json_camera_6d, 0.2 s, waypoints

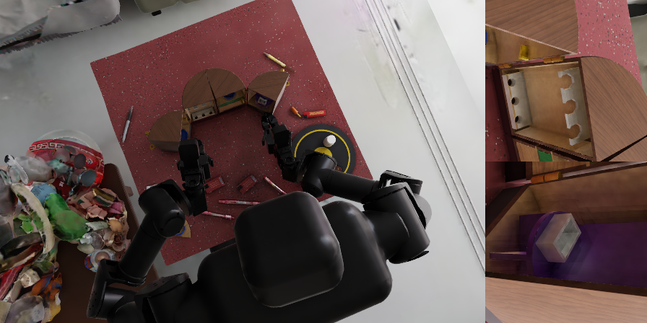R 83 -156 1349, -29 -76 58, 94 -33 5, 0. L -142 -53 1173, -8 -61 79, 99 -10 2, 0. Camera 1349, 0 -13 -99
{"right": {"position": [0.083, -0.156, 1.349], "rotation": [-0.157, -0.563, -0.811, 0.943, -0.329, 0.046], "gripper": 0.000}, "left": {"position": [-0.142, -0.053, 1.173], "rotation": [-0.067, -0.789, -0.611, 0.994, -0.102, 0.023], "gripper": 0.000}}

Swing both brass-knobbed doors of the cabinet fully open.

{"right": {"position": [0.094, -0.175, 1.352], "rotation": [-0.155, -0.565, -0.810, 0.946, -0.321, 0.043], "gripper": 0.000}, "left": {"position": [-0.128, -0.018, 1.192], "rotation": [-0.094, -0.757, -0.647, 0.989, -0.145, 0.026], "gripper": 0.000}}
